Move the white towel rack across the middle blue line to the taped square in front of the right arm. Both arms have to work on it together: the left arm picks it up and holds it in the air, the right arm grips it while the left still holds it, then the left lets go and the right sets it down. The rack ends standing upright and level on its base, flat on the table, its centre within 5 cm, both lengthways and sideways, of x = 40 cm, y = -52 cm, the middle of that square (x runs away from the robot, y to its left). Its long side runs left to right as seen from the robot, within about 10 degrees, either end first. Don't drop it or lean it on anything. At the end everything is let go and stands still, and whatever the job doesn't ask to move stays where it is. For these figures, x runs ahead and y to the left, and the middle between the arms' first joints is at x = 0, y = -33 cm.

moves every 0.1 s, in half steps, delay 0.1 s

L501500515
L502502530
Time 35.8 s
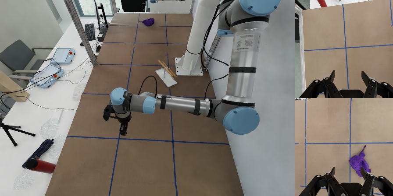C556 R489705723499600492505508600087 L469697329497600498513503599087

L507504568
L511504599
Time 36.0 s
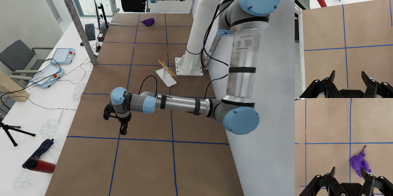C556 R489705723499600492505508600087 L469697331497600498513503599087

L519506642501504502500
L526508674502506504500
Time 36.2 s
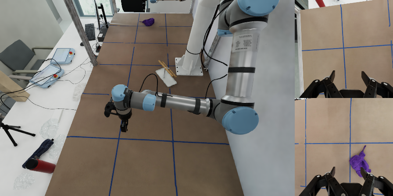C556 R489705723499600492505508600087 L469697336497600498513503599087

L536510699505514506500
L544510715507520510500
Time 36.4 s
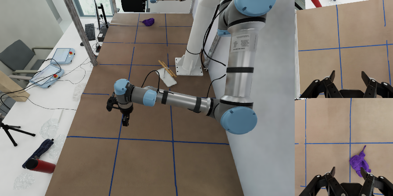C556 R489705723499600492505508600087 L471698346496600498514502599087

L553510719512526514500
L561510722512532516500
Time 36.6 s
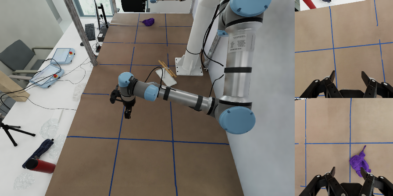C556 R489705723499600492505508600087 L473699358495600499517502598087

L569510720516536519500
L576510717517540521500
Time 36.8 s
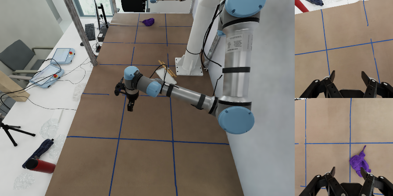C556 R489705723499600492505508600087 L476699372491600502524500597087

L585508712518544522500
L594508708519546524500
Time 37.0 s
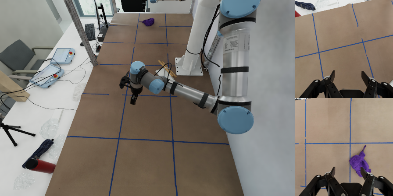C556 R489705723499600492505508600087 L480700385487599506532498595087

L603508703519546524500
L611508697520548526500
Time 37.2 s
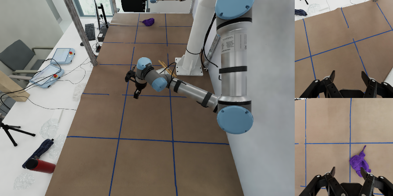C556 R489705723499600492505508600087 L486701397484598511541496591087

L621510690521548525500
L627510685521548525500
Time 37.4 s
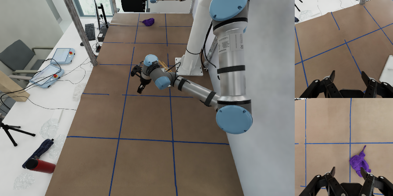C556 R489705723499600492505508600087 L492702409480597517550495587087

L637510677521548525500
L645510671521548525500
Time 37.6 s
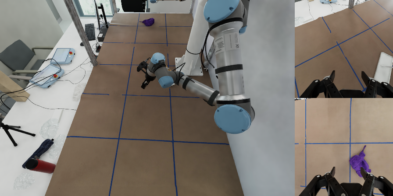C556 R489705723499600492505508600087 L498702417477595521557495582087

L657512663521546523469
L665514657521546523469
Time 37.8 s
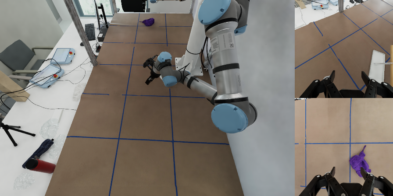C556 R489705723499600492505508600087 L508704431475592529567495574087

L671516647518542522469
L679520639517540521490
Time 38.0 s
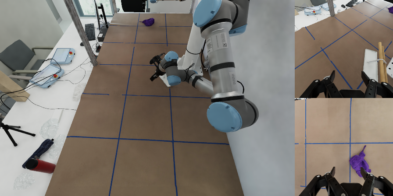C556 R489705723499600492505508600087 L518705440473590535574496567079

L672522622516536519486
L666526610514532515500
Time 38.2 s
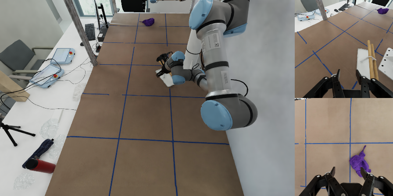C556 R489705723499600492505508600087 L528706449472587541580497560056

L641530591511524513500
L621532576510520511500
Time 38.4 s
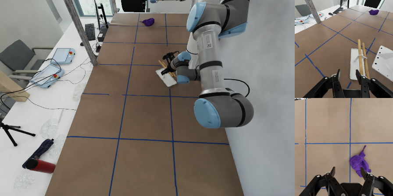C556 R489705723499600492505508600087 L538708456473585545584498554056

L585532558506514508500
L556530546504510504500
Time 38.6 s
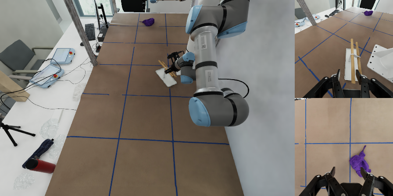C556 R489705723499600492505508600087 L546710460473583548586499551056

L533524530504506503500
L516516519
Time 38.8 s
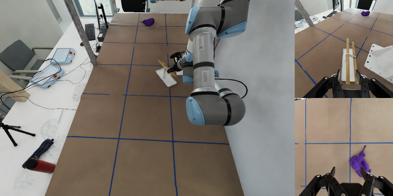C556 R489705723499600492505508600087 L550712463473583549587500548056

L508508512
L504504507
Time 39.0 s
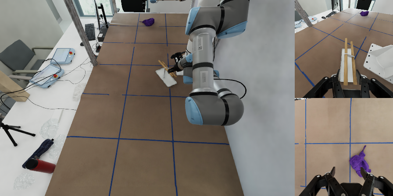C556 R489705723499600492505508600087 L551713464473582550588500548056

L502500504
hold
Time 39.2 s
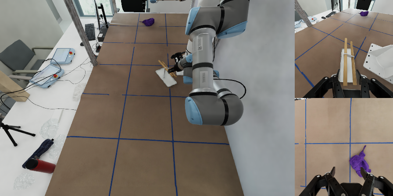C556 R489705723499600492505508600087 L551714465473582550588500548056

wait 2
L496502504
L491506509
L487508513
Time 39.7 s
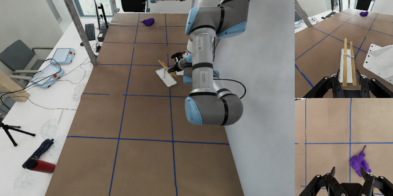C556 R489705723499600492505508600087 L551714465473582551588500547056

L483512515
L481514516
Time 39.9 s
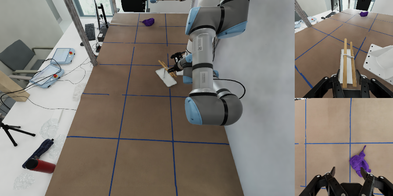C556 R489705723499600492505508600087 L551714466473582551588500547056

L482516518
L482516518
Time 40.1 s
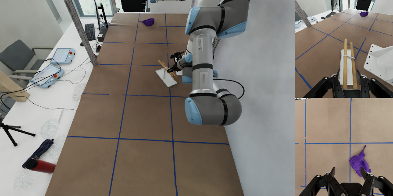C556 R489705723499600492505508600087 L550715467473582551588500547056

L482518518500502500500
L482518518
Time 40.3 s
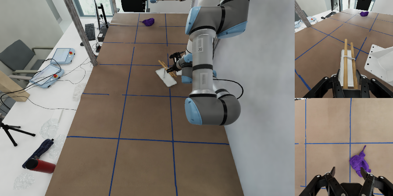C556 R489705723499600492505508600087 L549716469473582551588500547056

L483518515
L485518514
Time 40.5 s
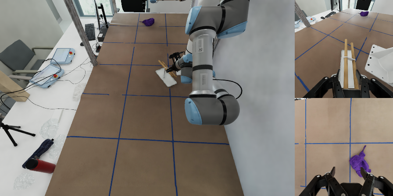C556 R489705723499600492505508600087 L548717470473582551588500547056

L487518513
L487518513
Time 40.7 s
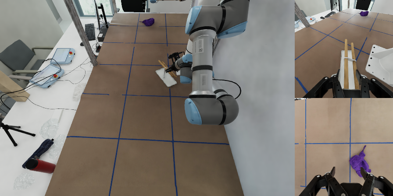C556 R489705723499600492505508600087 L547718471474582551588499547056

L488520512
L488520512
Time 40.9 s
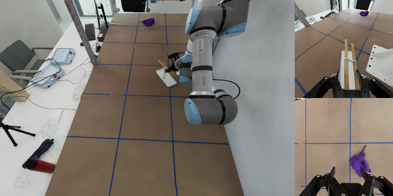C556 R489705723499600492505508600087 L547719472474582551589499546056

L490520512
L489520510
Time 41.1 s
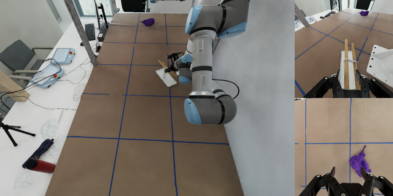C556 R489705723499600492505508600087 L546720473474582551589499546056

L489520510
L491520509
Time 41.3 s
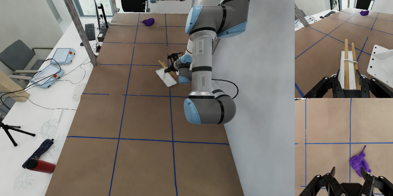C556 R489705723499600492505508600087 L546721473474582551589499546056

L491518509
L495512507
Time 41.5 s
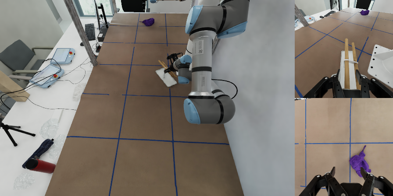C556 R489705723499600492505508600087 L545723474474582551589500546056

L496508504
L496504502
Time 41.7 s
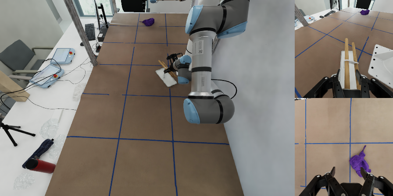C556 R489705723499600492505508600087 L545723474474582551589500546056

L496502500
hold
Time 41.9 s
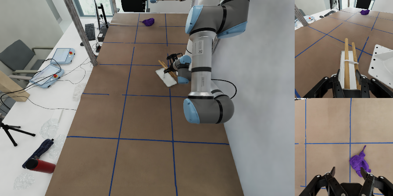C556 R489705723499600492505508600087 L545724475474582551589500547056

hold
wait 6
R502496486500498500500 L502500499498502501460
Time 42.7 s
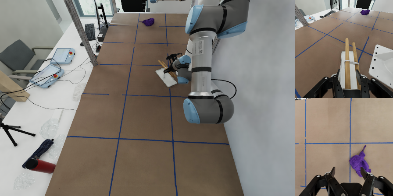C556 R489705723499600492505508600087 L544724475473582551588500547056

R503494470498496501500 L502500499500502500460
R506486435497490504500 L502500499500502500460
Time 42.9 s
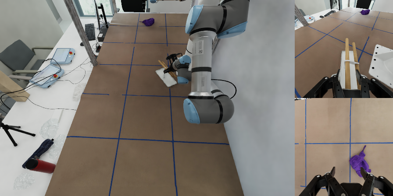C556 R489705723499600492505508600087 L544724475473582551589500546056

R508480404496484506500
R512470362494474510500 L500498500500500500460
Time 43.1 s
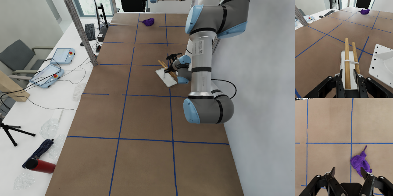C556 R489704720499600492503508600087 L544724475474582551589500546032

R514464330491464513500 L500498500500500500476
R517458306488454517500 L500498500500500500483
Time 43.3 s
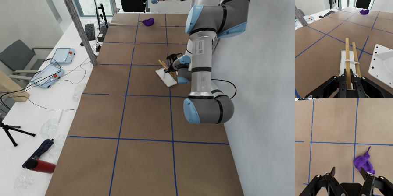C556 R490702712497600491499509600087 L544724475474582551589500546017

R519456292485448519500 L500498500500500500483
R519456287484442521500 L500490500500500500483
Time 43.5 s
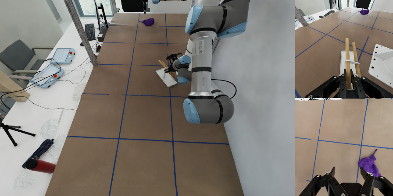C556 R490700701495599488489511599087 L544724475474582551589500546016

R520456284484440521500 L500482500
R519456287483436524500 L494464505
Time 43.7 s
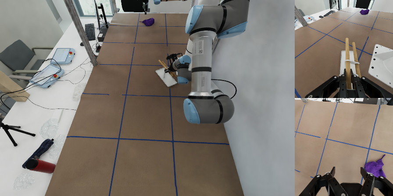C556 R491697688492598484477514596087 L544723475474582551589500546016

R520458289483436524500 L488446512
R519460292483434524500 L471430532500508500490
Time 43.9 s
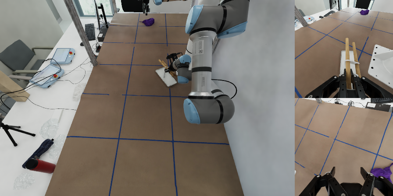C556 R492695676490597480464515592087 L544722475474582551589500546016

R520460293483432524500 L455416549500514500490
R520462293483432524500 L435416575500522500490
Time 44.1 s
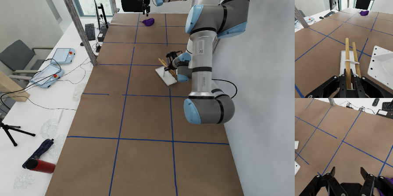C556 R493692663488596475451516586087 L543718476474582551589500545016

R520462293481430525500 L417420593501530502490
R520464293481432525500 L402432609501536502490
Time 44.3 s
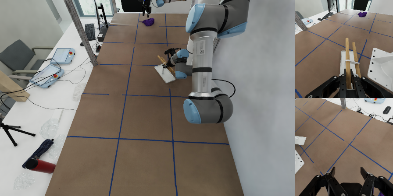C556 R494690651487594470439516577087 L539713480477582552591500541016

R520466293481432525500 L393442618501542502490
R519468292481432525500 L387456623500546500490
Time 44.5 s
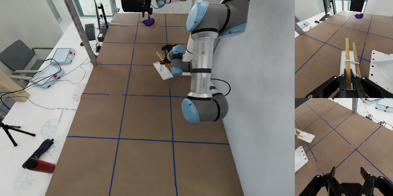C556 R495688639487592464427516567087 L534709486480582554594500535016

R519470292483432524500 L383466628500548500490
R519472287483434524500 L383474628500546500490
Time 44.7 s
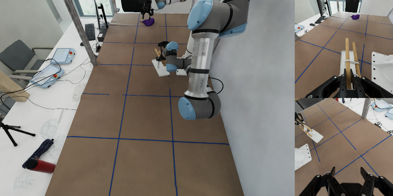C556 R496686626488590459418514556087 L527706493485582555597500526016

R519472283483436524500 L381482628500546500490
R520476276483438524469 L388488620500540500490
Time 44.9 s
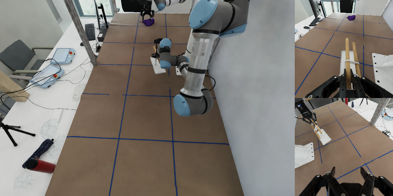C556 R497685614489588454410511543087 L520705501491582556599500516016

R520480271485440523469 L395492612500536500490
R519490269486446521469 L410494598500528500490
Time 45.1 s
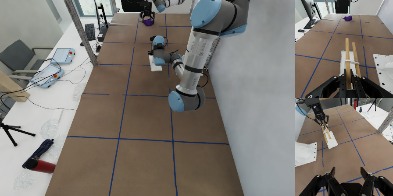C556 R499683600491586450405508530087 L514704508496582557600500507016

R518496267487450518490 L423498583500522500490
R517508282491464513481 L441498565500516500490
